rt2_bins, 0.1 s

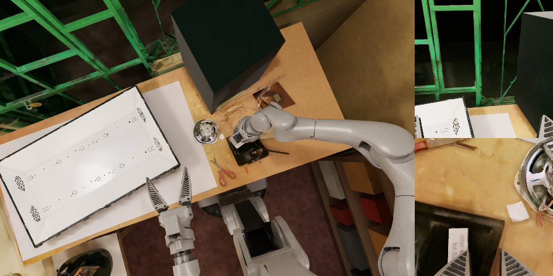R 443 -47 44, -5 18 -98, 94 35 2, 30. L 368 260 344, 94 0 -34, -1 -100 -1, 119. Camera 381 120 1167, 8 -3 -100, -28 -96 0

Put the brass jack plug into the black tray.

0 137 127 127 128 126 129 204 128 128 128 128 128 128 2
